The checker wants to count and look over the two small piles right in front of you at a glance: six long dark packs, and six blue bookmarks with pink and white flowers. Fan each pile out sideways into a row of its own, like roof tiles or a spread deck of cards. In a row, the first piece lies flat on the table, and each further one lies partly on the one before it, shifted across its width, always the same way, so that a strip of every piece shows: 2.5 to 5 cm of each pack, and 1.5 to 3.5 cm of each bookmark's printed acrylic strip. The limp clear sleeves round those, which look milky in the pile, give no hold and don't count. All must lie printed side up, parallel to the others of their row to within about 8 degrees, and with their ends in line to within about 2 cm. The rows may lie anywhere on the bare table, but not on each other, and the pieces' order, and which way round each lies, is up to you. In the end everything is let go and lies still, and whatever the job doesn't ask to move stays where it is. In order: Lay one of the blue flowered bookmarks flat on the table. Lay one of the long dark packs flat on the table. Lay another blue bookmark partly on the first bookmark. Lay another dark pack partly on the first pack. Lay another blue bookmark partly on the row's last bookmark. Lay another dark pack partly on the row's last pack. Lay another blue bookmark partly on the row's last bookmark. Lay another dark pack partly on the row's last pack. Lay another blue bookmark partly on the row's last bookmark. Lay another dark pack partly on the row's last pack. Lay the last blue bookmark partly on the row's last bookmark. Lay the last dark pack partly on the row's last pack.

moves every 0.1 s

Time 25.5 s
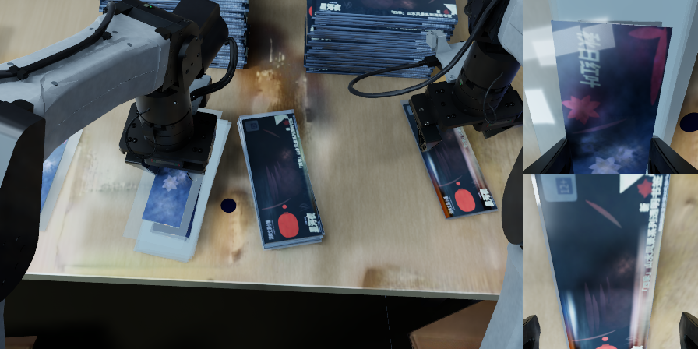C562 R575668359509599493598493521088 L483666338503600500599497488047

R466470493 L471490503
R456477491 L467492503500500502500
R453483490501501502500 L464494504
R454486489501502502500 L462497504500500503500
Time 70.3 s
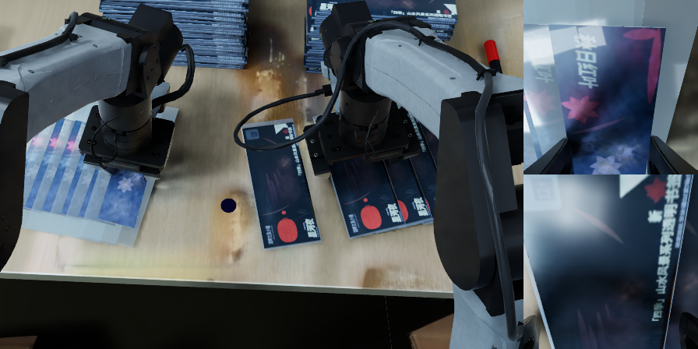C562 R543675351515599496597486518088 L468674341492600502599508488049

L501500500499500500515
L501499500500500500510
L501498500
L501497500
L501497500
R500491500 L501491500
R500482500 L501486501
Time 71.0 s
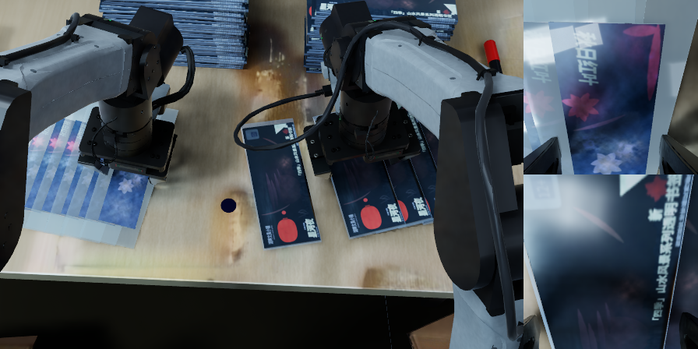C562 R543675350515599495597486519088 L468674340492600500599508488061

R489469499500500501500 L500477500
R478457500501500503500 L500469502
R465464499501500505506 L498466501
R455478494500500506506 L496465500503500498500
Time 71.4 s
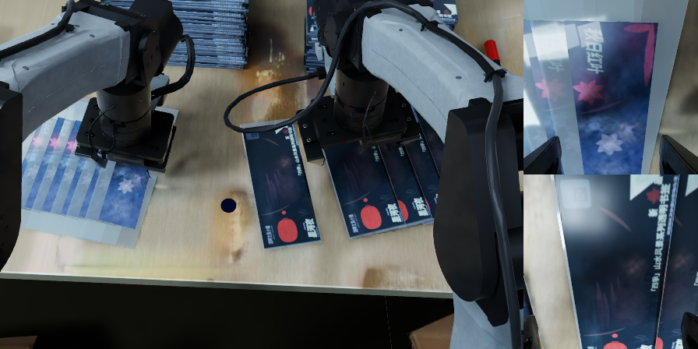C562 R538666351513599496597488520092 L468669341492600500599508488061

R450493489498500507500 L494467498504500498500
R462498491497501506500 L495473498503500498500
R462501494498502507505 L492471498505501497510
R460504496498503507505 L489467498507501496510
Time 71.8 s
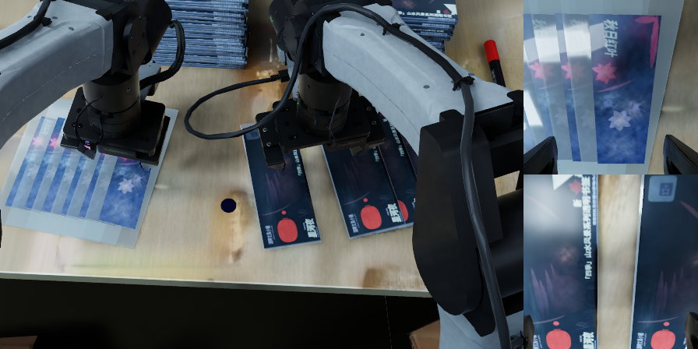C562 R526665347507600495597494522096 L466662340493600503599508488068

R466506497498503506500 L489470498507501496505
R470512498498502504500 L485466495509501494510
R478518499498502503500 L482467491509502493510
R485518502499503501500 L485473491508502494505
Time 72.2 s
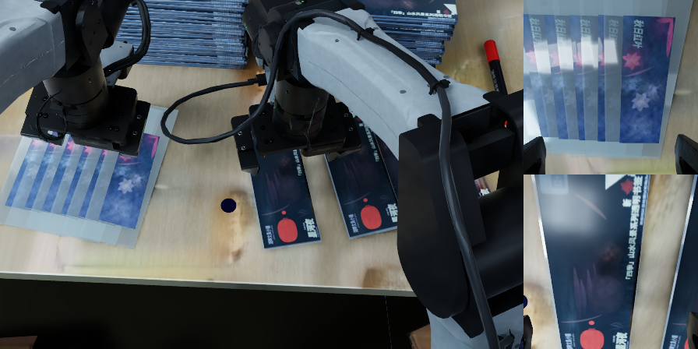C562 R518666346503600494598498521097 L459653339496599512599505490080

R488521503 L486470495510502493509
R491524502 L490472496510503493509
R493525500 L490476496508503493505
R494525499 L491477497508503494506
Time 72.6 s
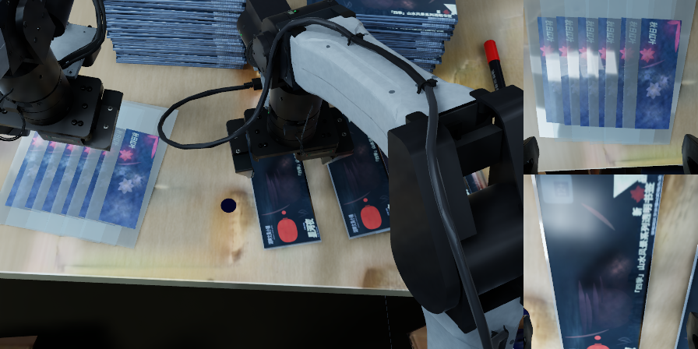C562 R517669346502600494598499520097 L454645338500598520599502490090

R494523500 L494480498507503494506
R494521501 L496483497506503494500
R494519500 L497485497506502495500
R494518499 L498488496505502495500
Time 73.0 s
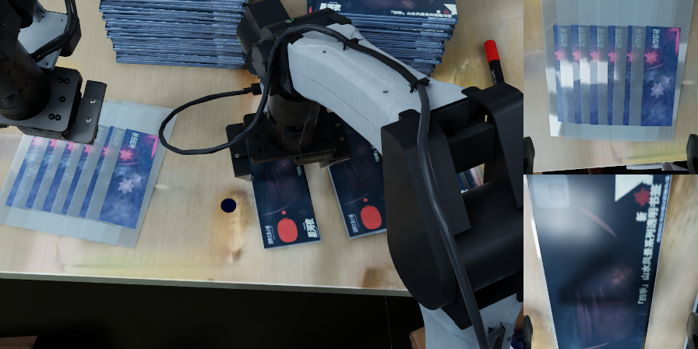C562 R517672347502600495598499520097 L451641338503597524599500489094

R495517499 L500489496504502495500
R495516499 L500489498504502495500
R495516498 L500490498504502496500
R495517498 L501490498504502496500
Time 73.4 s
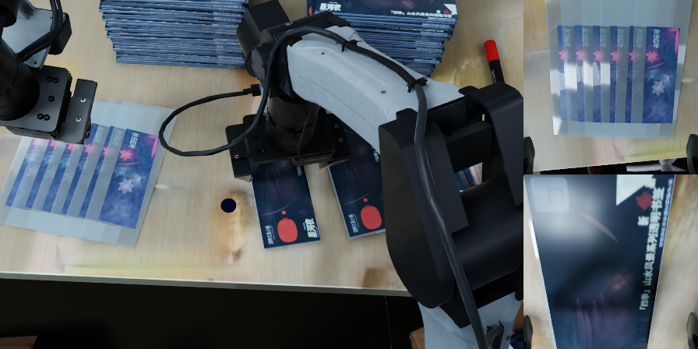C562 R517673347502600495598499520097 L449639337505596526599498489094

R495518497 L502490499504502496500
R495517497 L503492499504502497500
R495516497 L503494499503501497500
R495514498 L504494499503501497500
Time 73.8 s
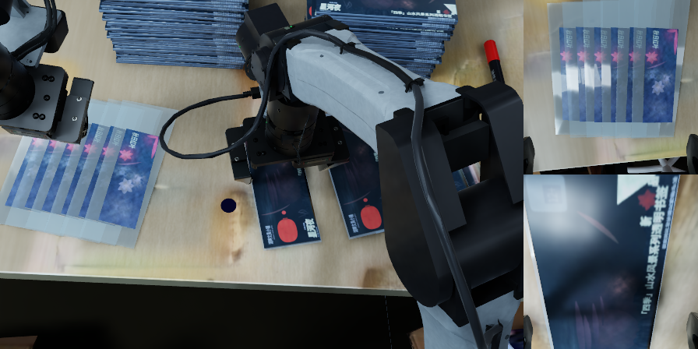C562 R517674347502600495598499520097 L449638337505596527599498488094

R495513498 L504495499503501497500
R496513498 L504495499503501497500
R496513498 L503496500503501497500
R496511498 L502497502
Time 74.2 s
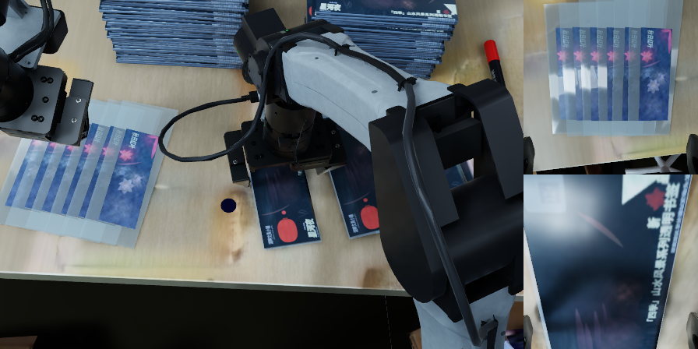C562 R517676347503600494598499520097 L450637336507596528599496487094

R497505499 L501499503
L501500503
L500500502
hold
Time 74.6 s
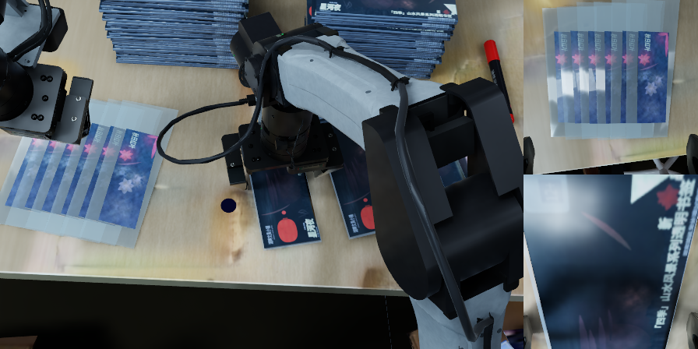C562 R516677346503600493598499519097 L450637337509595530599495487094

hold
hold
hold
R500499501500499500472
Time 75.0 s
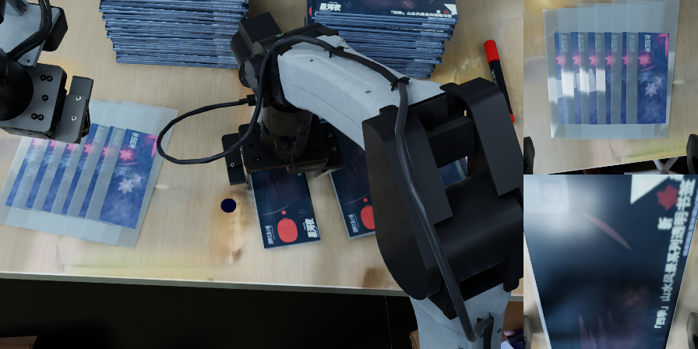C562 R516677346503600493598499519091 L450637337509595530599495487094

R500499501500499500472
R500499501500499500484
R500500501500500500495
R500499501500500500495
R500499501500500500495
R500499501500500500506
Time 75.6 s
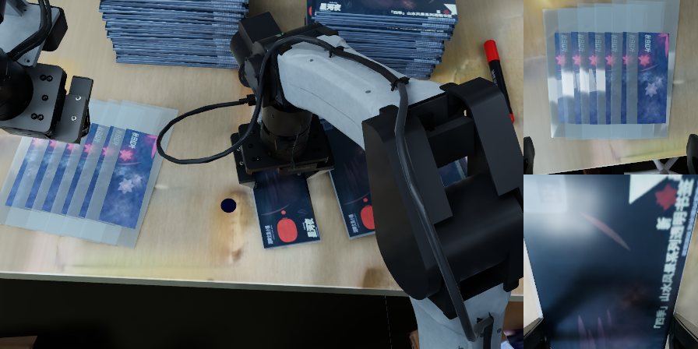C562 R516677346503600493598499519074 L450637337509595530599495487095

hold
hold
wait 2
R501492499
R500483499
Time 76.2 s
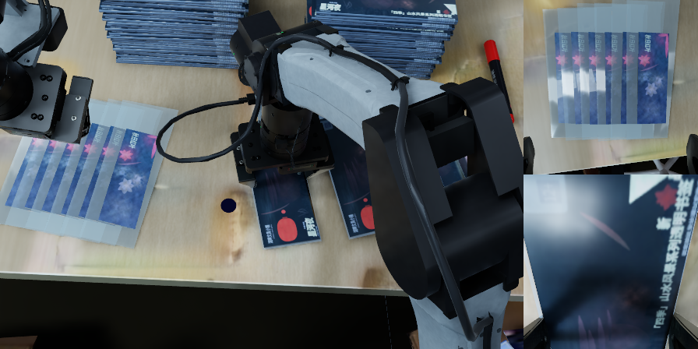C562 R516677346503600493598499519074 L450637337509595530599495487095

R504468501
R509456502
R524462504502499497500
R537470504503498494500
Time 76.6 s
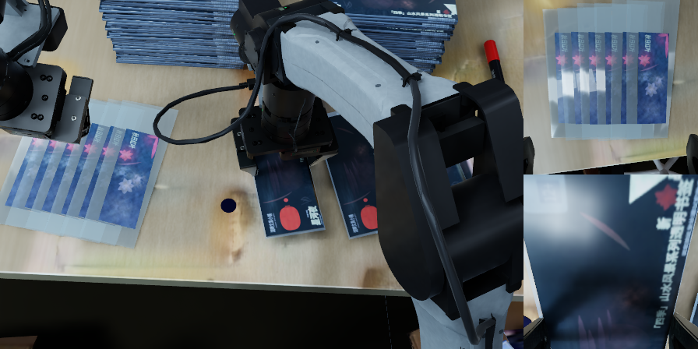C562 R517670348504600492598498520074 L450637337509595530599495487095

R545479505504497491500
R545490506504497490500
R540497504504496490500
R532499502504496492500
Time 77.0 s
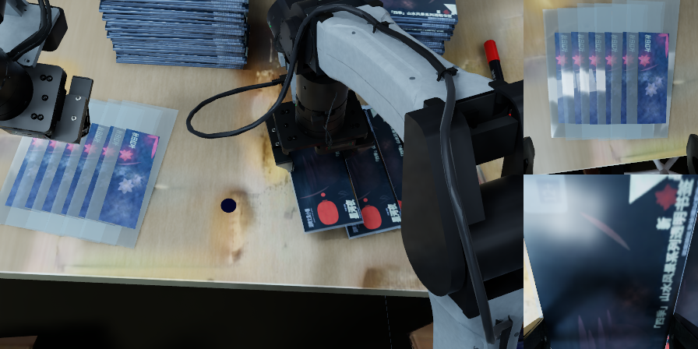C562 R528669349510599492598492520074 L450637337509595530599495487095

R523502504505497495500
R515502506505498497500
R510503506506498498500
R509503506505499499500
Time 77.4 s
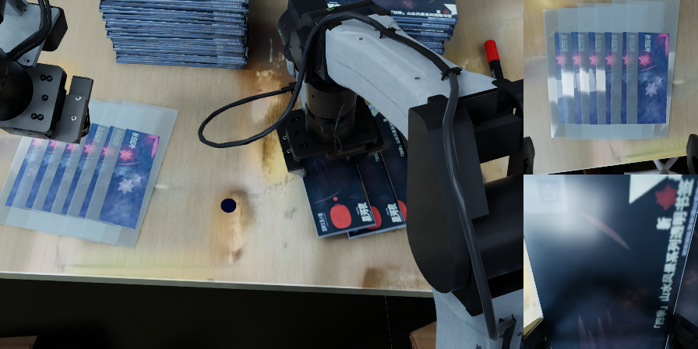C562 R532673349514599493597488523074 L450637337509595530599495487095

R509502504504499499500
R508501504504499499500
R507503503504499498500
R507504502503500498500
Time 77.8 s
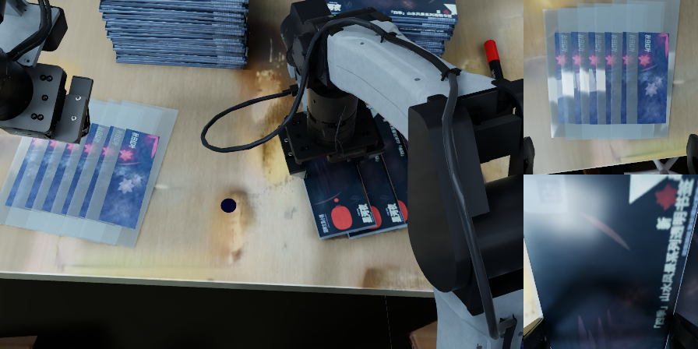C562 R532674349514599494597488523074 L450637337509595530599495487095

R506504502503500498500
R506504502
R506504500
R507503500
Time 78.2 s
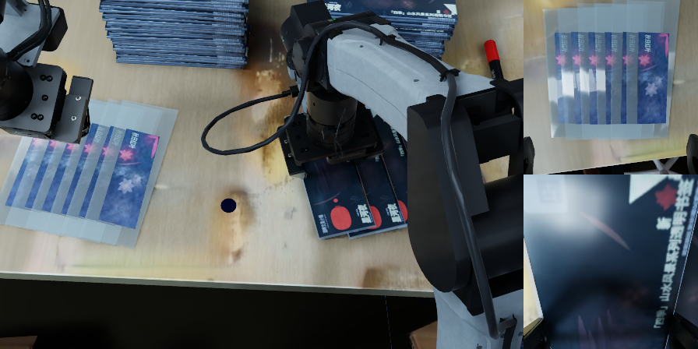C562 R532675350513599495597488523074 L450637337509595530599495487095

R506502500
R506501500
R506501499
R507501499
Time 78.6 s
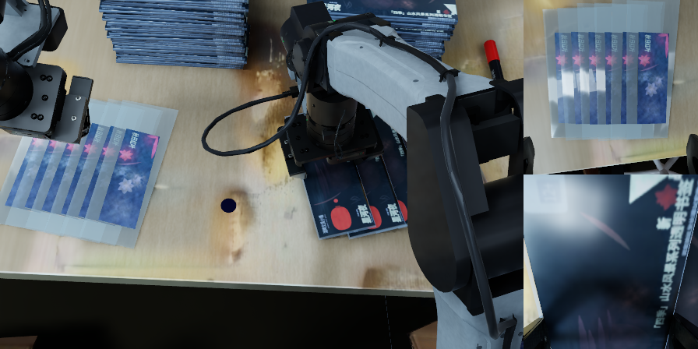C562 R533676350514599495597487523074 L450637337509595530599495487095

R506500499
R504498501
R503498501
R502498501
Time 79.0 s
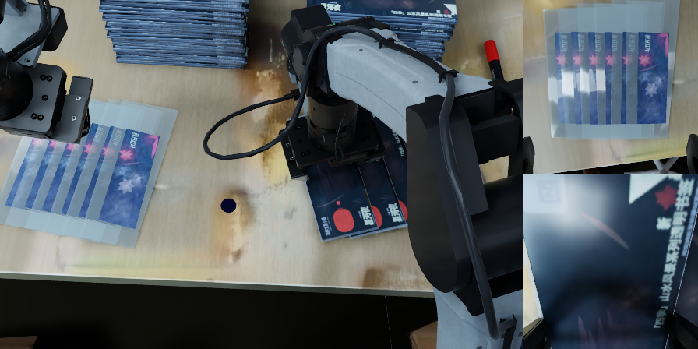C562 R534676350515599496596486523074 L450637337509595530599495487095

R502498501
R502498501
R501498501
R500498501
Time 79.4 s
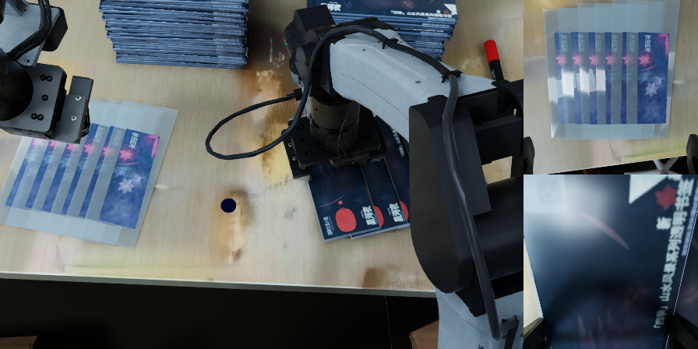C562 R534676350516599496596486523074 L450637337509595530599495487095

R499498500
R499498500
R499498500
R499498500
R499498500
R499498500
R499498500
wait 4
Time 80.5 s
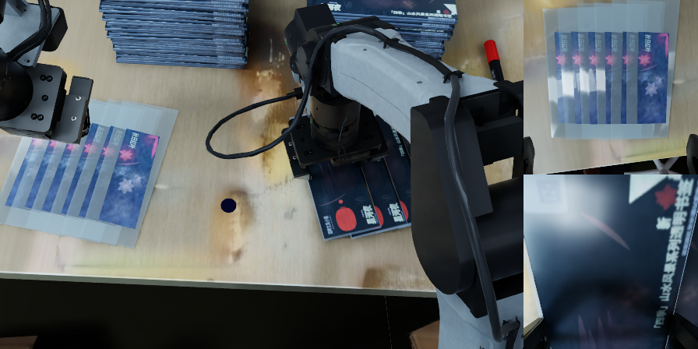C562 R534676350515599497596486523074 L450637337509595530599495487095

R499500500499500500515
R499500500499500500515
R499500500499500500510
hold
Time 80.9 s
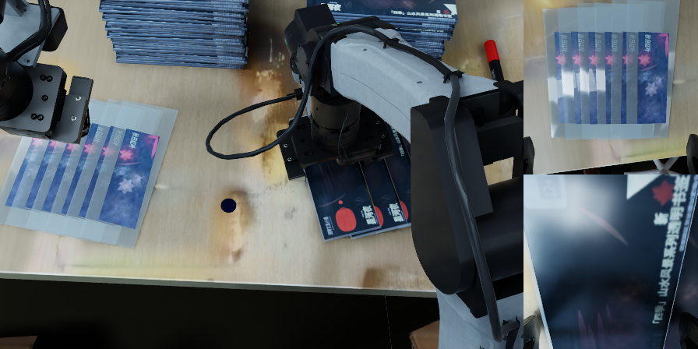C562 R534676349516599496596486523088 L450637337509595530599495487095

hold
R499500502
R499493501
R499487500
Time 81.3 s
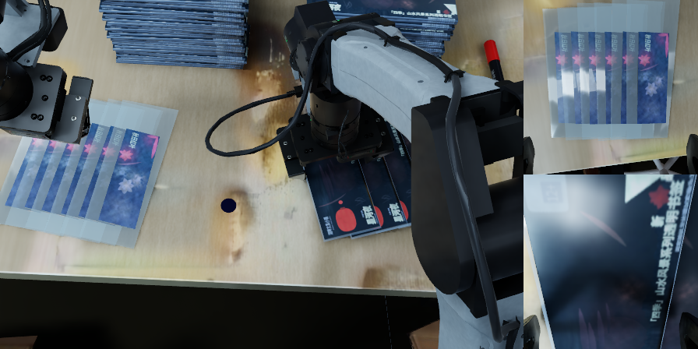C562 R534674350516599496596486523088 L450637337509595530599495487095

R501475499
R502466499
R509457497504499503500
R516454495507499506500
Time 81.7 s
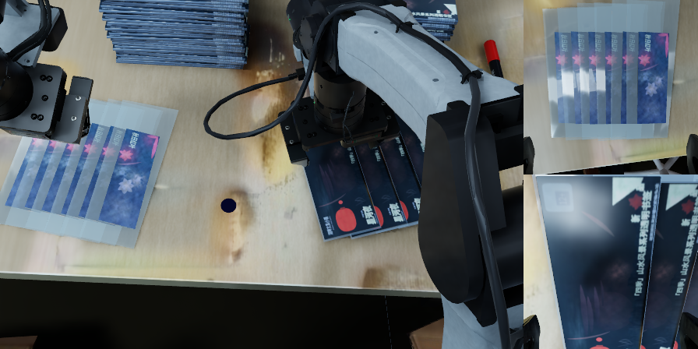C562 R535664351514599499596486523088 L450637337509595530599495487095

R527451492510499509506
R534452490511499511506
R534456490512498512506
R530458492513496512500
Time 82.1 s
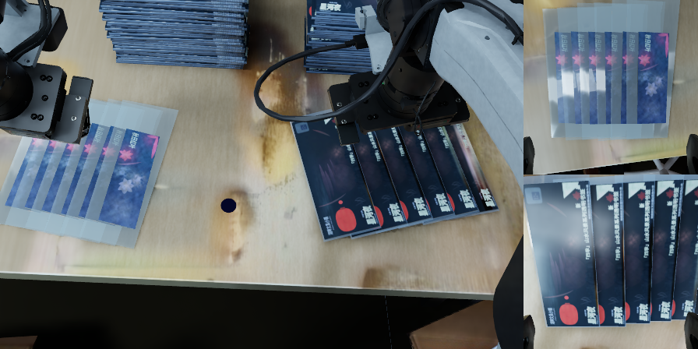C562 R547646349506599513598492519095 L450637337509595530599495487095

R521468494510495511500
R513477497508494509500
R504491499504495507500
R499499499502496505500
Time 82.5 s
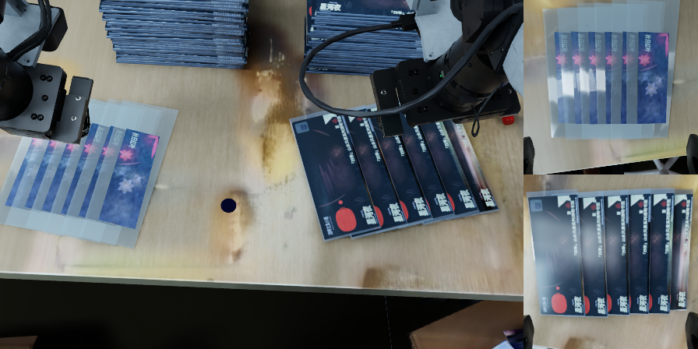C562 R553636347499598522598497520096 L450637337509595530599495487095

R496502499501497504500
R497503499501498503500
R498503499501498503500
R498503500
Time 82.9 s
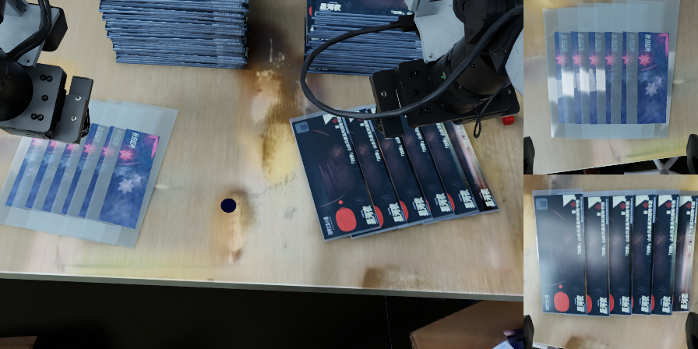C562 R553636347497598522597498522096 L450637337509595530599495487095

R498503501
R498502502
R499500502
R500499502
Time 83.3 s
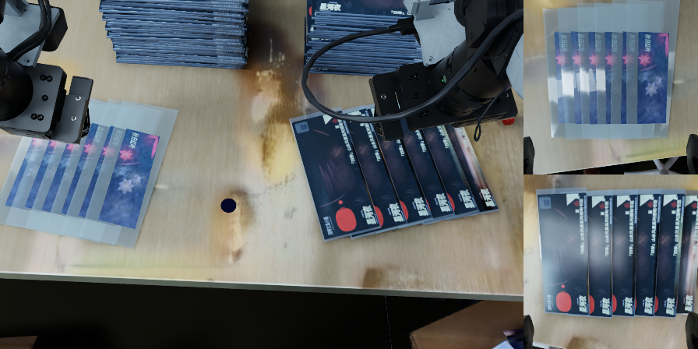C562 R552637347495597522597500523096 L450637337509595530599495487095

hold
hold
hold
hold
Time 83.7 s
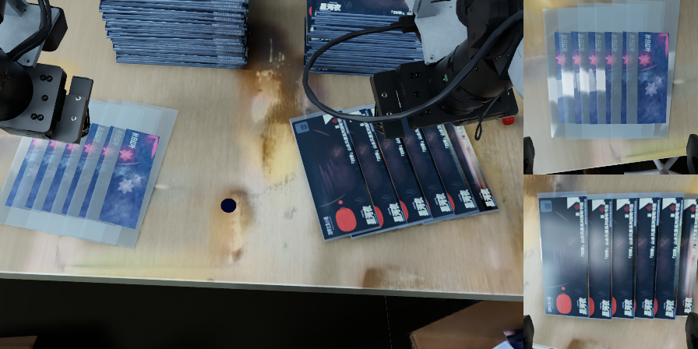C562 R552637347494597523597500523096 L450637337509595530599495487095

hold
hold
hold
hold
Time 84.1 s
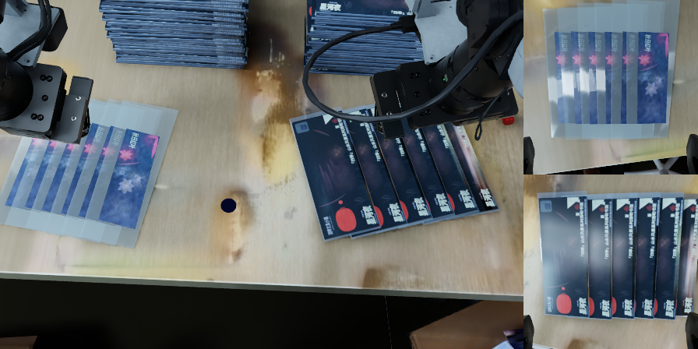C562 R552637347494597523597500523096 L450637337509595530599495487095

hold
hold
hold
hold
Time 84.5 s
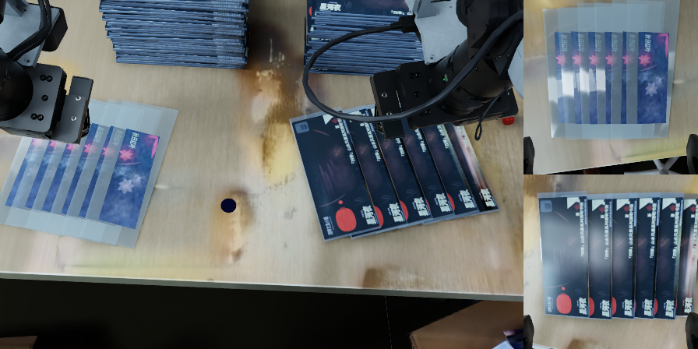C562 R552637347494597523597500523096 L450637337509595530599495487095

hold
hold
hold
hold
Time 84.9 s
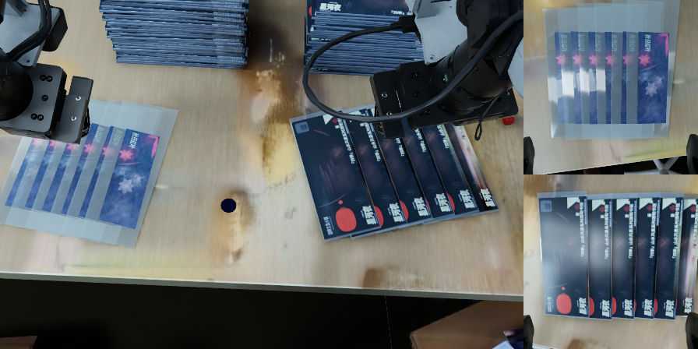C562 R552637347494597523597500523096 L450637337509595530599495487095

done
